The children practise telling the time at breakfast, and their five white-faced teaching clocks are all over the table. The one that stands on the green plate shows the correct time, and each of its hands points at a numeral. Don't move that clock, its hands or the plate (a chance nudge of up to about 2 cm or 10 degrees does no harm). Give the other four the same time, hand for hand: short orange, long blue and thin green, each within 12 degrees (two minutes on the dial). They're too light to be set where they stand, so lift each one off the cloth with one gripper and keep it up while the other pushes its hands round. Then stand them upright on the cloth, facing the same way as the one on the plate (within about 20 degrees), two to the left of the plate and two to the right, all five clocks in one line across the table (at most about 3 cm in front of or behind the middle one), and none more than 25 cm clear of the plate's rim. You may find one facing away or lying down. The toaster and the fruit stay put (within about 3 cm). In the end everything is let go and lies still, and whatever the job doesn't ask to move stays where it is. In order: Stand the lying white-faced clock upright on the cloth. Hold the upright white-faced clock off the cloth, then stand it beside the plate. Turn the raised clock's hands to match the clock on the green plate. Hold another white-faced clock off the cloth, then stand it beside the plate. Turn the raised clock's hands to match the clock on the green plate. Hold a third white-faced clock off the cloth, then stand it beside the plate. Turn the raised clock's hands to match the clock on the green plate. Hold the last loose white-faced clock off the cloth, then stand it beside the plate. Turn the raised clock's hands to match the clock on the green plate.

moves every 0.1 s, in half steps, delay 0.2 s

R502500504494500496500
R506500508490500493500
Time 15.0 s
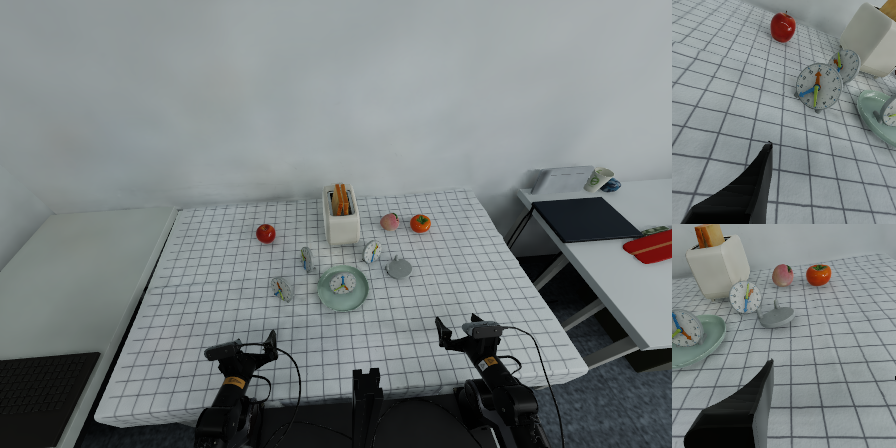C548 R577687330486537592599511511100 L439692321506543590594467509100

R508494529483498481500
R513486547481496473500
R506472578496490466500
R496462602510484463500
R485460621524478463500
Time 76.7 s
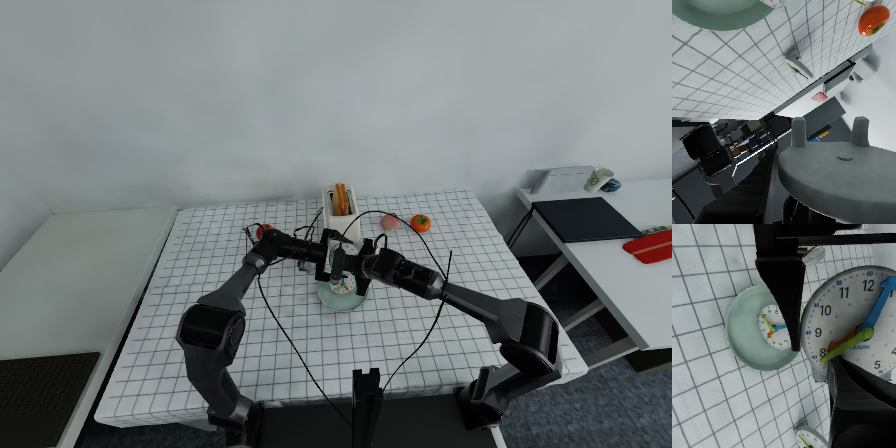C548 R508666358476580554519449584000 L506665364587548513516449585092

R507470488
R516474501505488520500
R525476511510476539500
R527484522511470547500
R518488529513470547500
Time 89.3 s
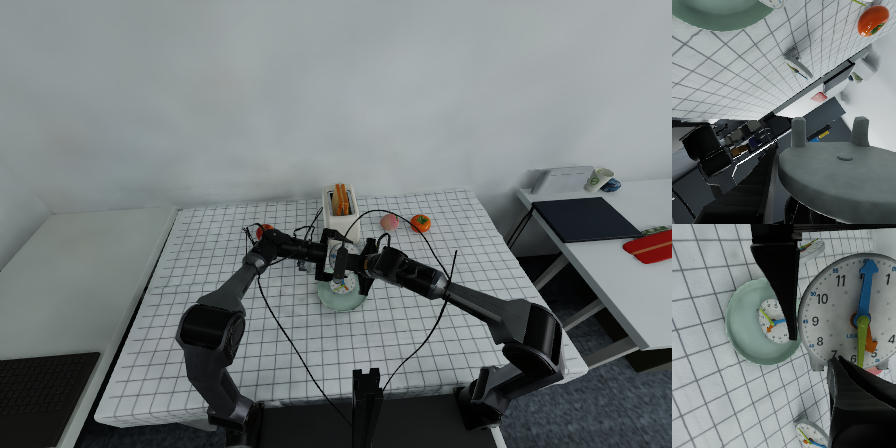C548 R510665357478581554519449584000 L506665364587548513516449585092

R494500500
hold
hold
hold
hold
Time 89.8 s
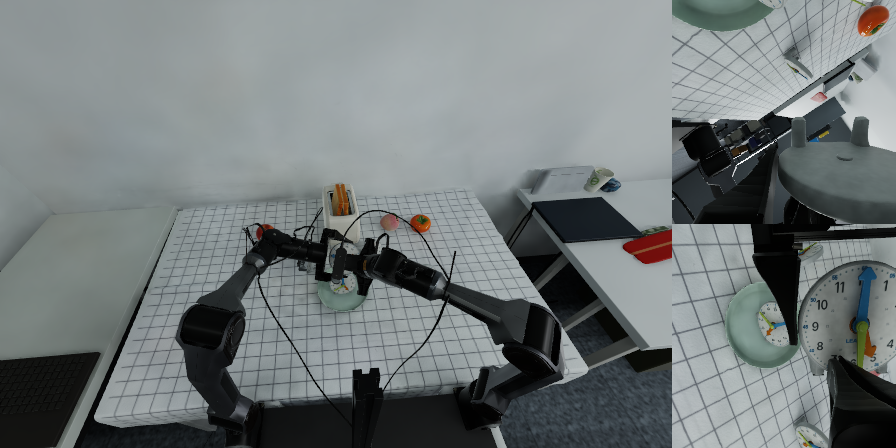C548 R509665357477580555520449584000 L506665364587548513516449585092

hold
R508488492
R515472485
R517470485
R517468485
R526472497505488518500
R536472508508476536500
R537480520510472545500
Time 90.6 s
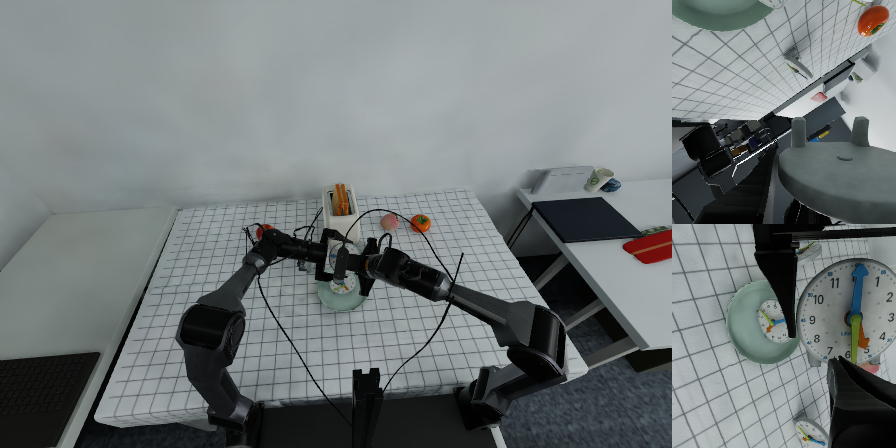C548 R511663356476580555520449584000 L506665364587548513516449585092

R529484526512472545500
R513488517510482531500
R504486508507490516500
R500484502504498508500
R502486500
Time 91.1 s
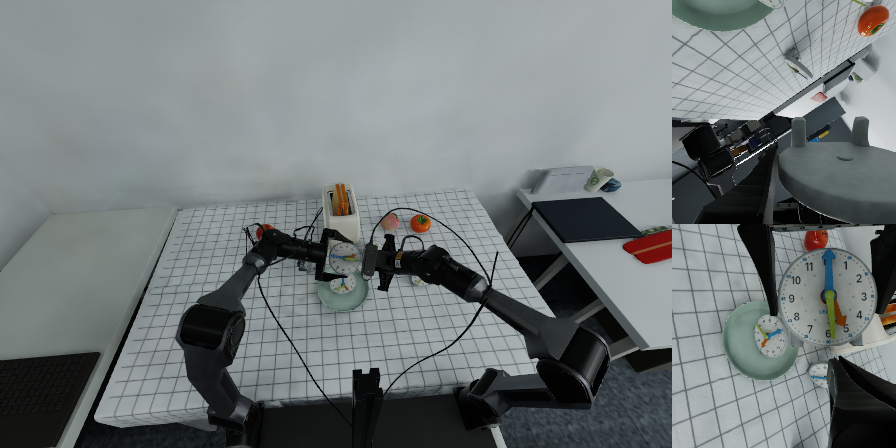C548 R516662359450570552518450585000 L506665364587548513516449585092

R504486500
R504486500
R502488500
R500494500
hold
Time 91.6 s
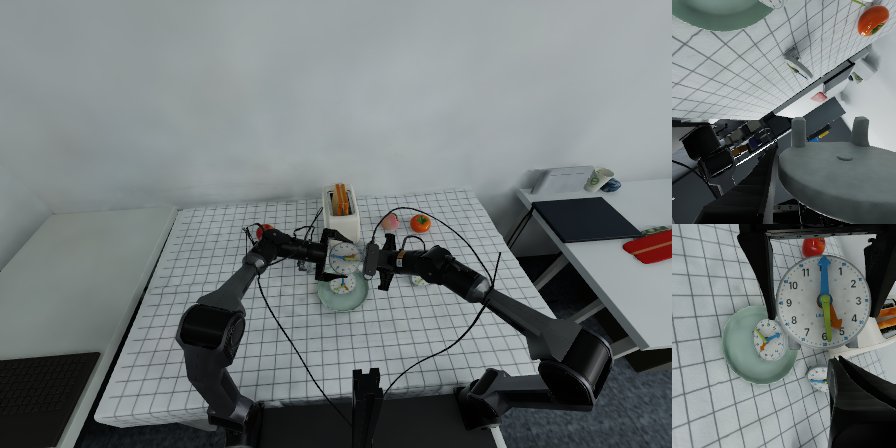C548 R516660359448568552519450585000 L506665364587548513516449585092

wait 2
R492490506497510482500
R483482509492522464500
R481486513488528455500
R487502515488532455500
R495518514490522467500
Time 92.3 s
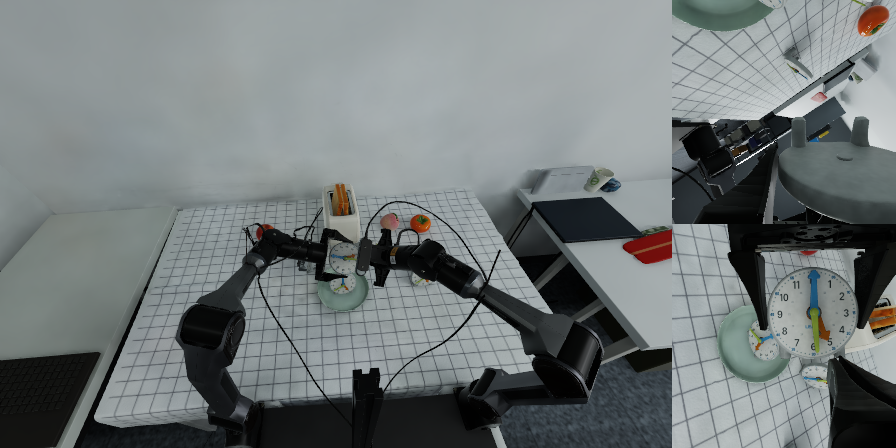C548 R514656360457572554519448584000 L506665364587548513516449585092

R501524512493514482500
R501530512497506490500
R499532516498504494500
R499528514
R501522512
